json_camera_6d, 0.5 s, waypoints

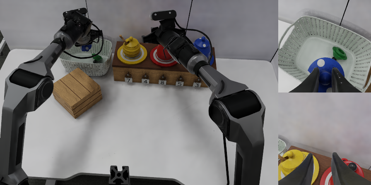R 62 -220 957, -25 -44 86, 96 -22 16, 22. L -211 -194 1040, -14 6 99, 97 -22 15, 14. Camera 891, 0 -61 -79
{"right": {"position": [0.062, -0.220, 0.957], "rotation": [-0.115, -0.870, -0.480, 0.962, -0.218, 0.165], "gripper": 0.022}, "left": {"position": [-0.211, -0.194, 1.040], "rotation": [-0.222, -0.975, 0.029, 0.966, -0.215, 0.146], "gripper": 0.014}}

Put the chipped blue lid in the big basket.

{"right": {"position": [0.062, -0.220, 0.957], "rotation": [-0.115, -0.869, -0.480, 0.962, -0.219, 0.165], "gripper": 0.021}, "left": {"position": [-0.246, -0.173, 1.148], "rotation": [-0.302, -0.953, 0.014, 0.929, -0.291, 0.228], "gripper": 0.000}}
